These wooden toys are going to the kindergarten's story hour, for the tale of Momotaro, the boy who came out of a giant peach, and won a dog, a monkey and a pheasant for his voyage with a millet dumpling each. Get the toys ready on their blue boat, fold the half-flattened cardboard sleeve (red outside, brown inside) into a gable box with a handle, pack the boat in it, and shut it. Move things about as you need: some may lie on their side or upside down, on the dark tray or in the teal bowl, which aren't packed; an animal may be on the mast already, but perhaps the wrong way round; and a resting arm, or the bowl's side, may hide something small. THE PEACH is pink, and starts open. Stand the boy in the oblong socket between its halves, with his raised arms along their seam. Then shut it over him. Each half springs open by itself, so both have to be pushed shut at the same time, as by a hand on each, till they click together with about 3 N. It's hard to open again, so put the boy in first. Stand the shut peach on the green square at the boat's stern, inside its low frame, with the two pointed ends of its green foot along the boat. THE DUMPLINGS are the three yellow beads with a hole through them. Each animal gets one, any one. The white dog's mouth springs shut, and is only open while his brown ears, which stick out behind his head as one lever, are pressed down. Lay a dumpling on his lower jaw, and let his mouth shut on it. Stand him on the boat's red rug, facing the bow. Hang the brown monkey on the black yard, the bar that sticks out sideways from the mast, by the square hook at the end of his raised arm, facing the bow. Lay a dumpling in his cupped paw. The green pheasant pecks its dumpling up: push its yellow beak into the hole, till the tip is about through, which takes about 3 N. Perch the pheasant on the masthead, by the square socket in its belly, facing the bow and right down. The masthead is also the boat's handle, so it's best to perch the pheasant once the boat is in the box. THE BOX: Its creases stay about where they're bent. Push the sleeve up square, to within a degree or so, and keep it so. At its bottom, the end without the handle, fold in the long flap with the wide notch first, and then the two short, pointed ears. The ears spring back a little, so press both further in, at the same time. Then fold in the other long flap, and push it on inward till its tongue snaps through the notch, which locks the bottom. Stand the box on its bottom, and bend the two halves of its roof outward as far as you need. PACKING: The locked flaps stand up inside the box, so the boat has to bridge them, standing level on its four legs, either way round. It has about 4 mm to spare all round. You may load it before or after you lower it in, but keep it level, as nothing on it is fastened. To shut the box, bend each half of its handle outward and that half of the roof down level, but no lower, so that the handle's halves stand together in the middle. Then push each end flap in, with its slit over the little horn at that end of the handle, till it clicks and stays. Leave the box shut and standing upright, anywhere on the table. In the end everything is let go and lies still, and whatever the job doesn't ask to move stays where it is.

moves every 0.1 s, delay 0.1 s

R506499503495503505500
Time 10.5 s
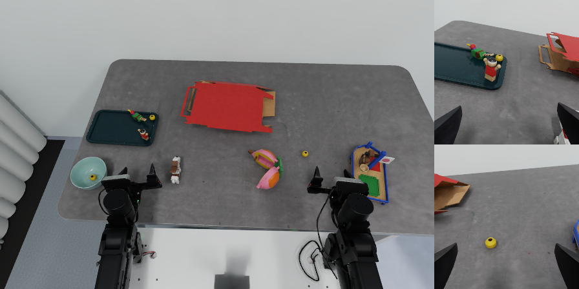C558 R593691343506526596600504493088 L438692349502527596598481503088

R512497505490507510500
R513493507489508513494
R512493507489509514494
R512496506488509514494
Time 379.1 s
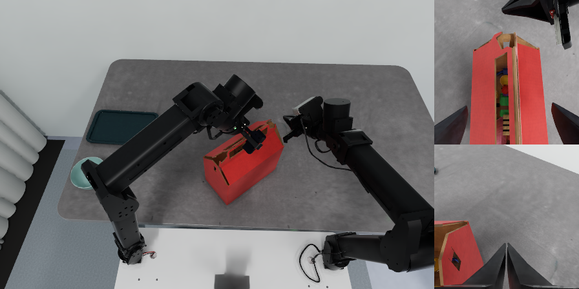C558 R558669379449552568579497561000 L523650356543584533560500420077

L501501502
L502501502
L501501501
L501501502
L502501502
L502501502
L501501502
L501509503
L500517504
L501520505
L502519504
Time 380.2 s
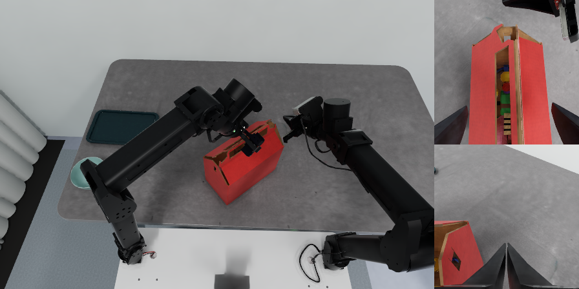C558 R558669379449552568579497561000 L522656356542585532561500420077

L503519504
L503519504
L503513504501499499481
L503506503501499499481
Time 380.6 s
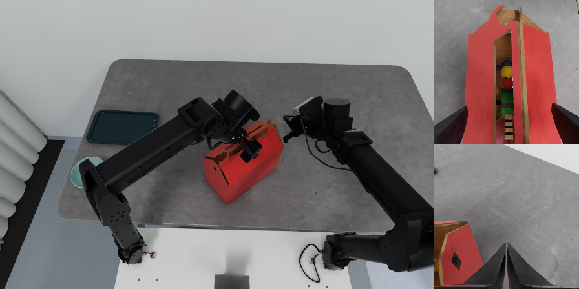C558 R558669379449552568579497561000 L522664356542585532561500420070

L503503503501499498477
L502504503501499499487
L502506502501499499483
L502507502501499499488
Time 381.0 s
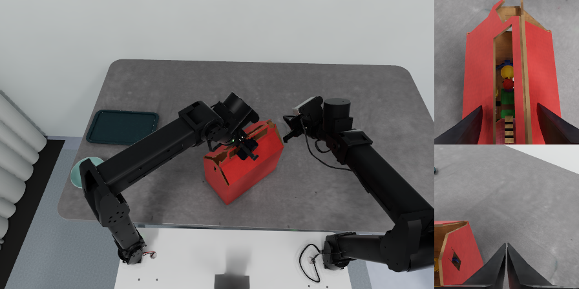C558 R558669379449552568579497561000 L522665356542584533561501421044

L502507502500500499484
L502508502500500500489
L502509502500499500486
L501510502501499500490
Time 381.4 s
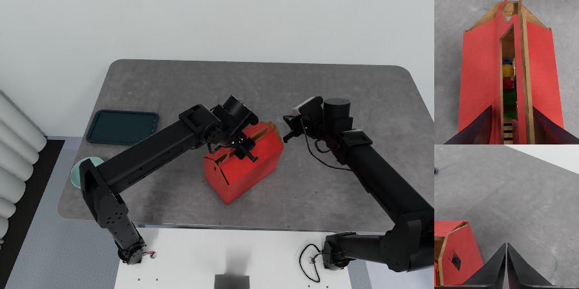C558 R558669379449552568579497561000 L522668356543584532560500420026

L501510503501499500493
L501510503
L501512503
L500513502
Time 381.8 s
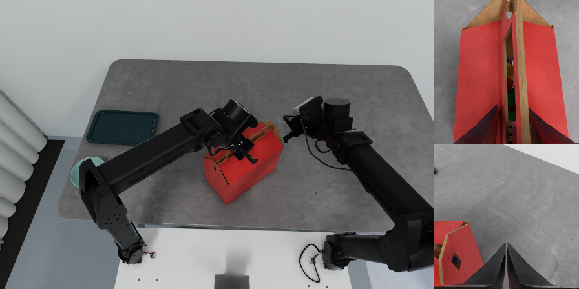C558 R558669379449552568579497561000 L523670356544583533560500420020

L500513502
L499514501
L499514501
L499514501
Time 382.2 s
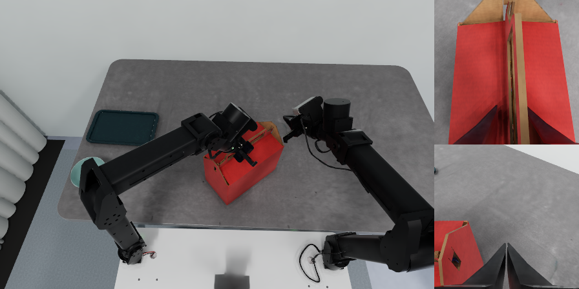C558 R558669379449552568579497561000 L523674356544583533560500420020

L499511501
L499507501
L499498501
L499490501
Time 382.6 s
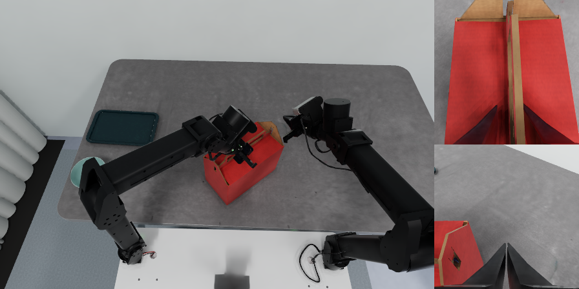C558 R558669379449552568579497561000 L523675356544584533560500420020

L500483500
L501480500
L501489500
L500498500
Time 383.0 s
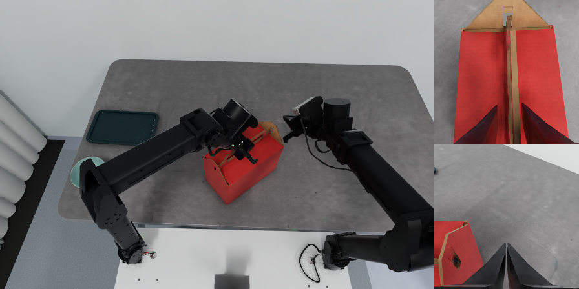C558 R558669379449552568579497561000 L523668356544584533560500420020

L500502501499500501480
L501501501500500501480
L502501502500499500492
L501501502
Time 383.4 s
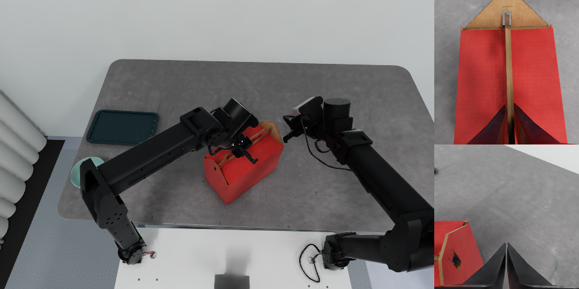C558 R558669379449552568579497561000 L522669356543584532560500420005

L502500502
L502500502
L501501502501500500516
L501501502501500500516
L502500502501499500512
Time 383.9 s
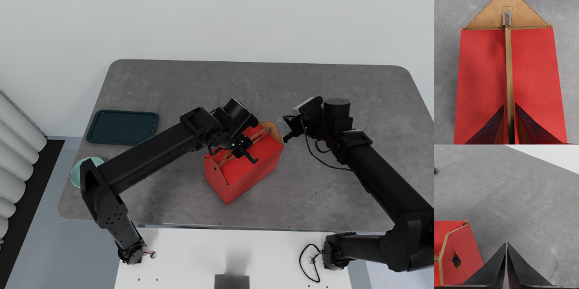C558 R558669379449552568579497561000 L522669356543584532560500420017

L502500502
L502500502
L502500502
L502500502
L502500502
L501500502
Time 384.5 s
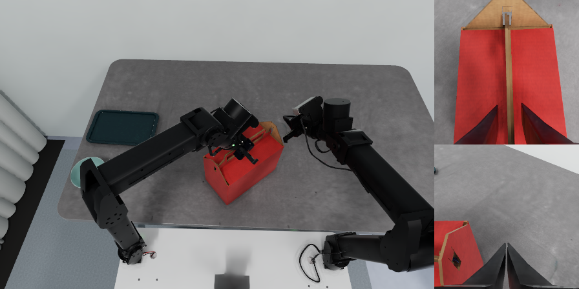C558 R558669379449552568579497561000 L523669356543584533560501420019

hold
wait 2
L496485497
L491470493
L481473485
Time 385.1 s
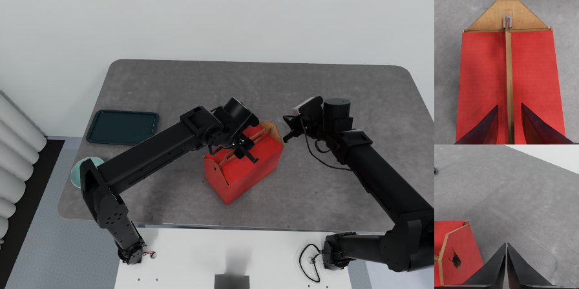C558 R558669379449552568579496561000 L522664356543584534561501420019

L472484479501500499500
L471494479
L472498479501500498500
L472501477501500497500
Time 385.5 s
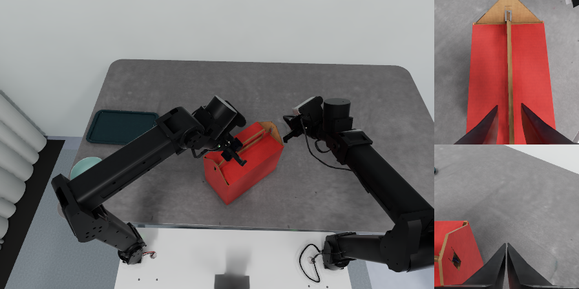C558 R558669379449552568579496561000 L511659348545582535561501421019

L471501476502500497500
L482500484502500497500
L482500484502500497500
L479501482502500497500
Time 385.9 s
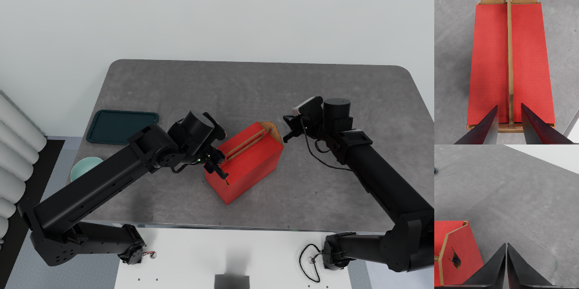C558 R558669379449552568579496561000 L502659341547579538562501421019

L477500480502500497500
L480500483
L488502489
L495507496502501497481
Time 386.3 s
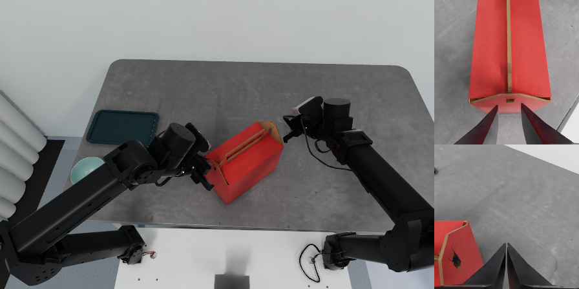C558 R558669379449552568579496561000 L494659335550577540562501421019

L498512499503500495481
L501510501504500494492
L502505501504501495500
L502504501504501495500
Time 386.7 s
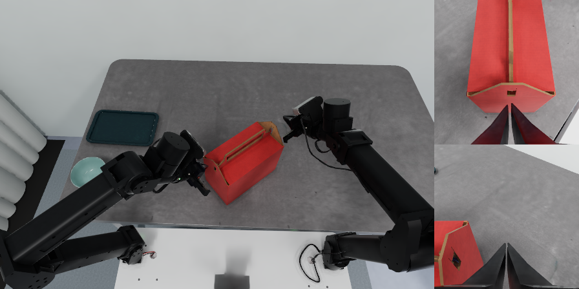C558 R558669379449552568579496561000 L494664335553573543562500422000

L502505501504501495500
L502505501503501496500
L502504501503501496500
L501502500503501497500
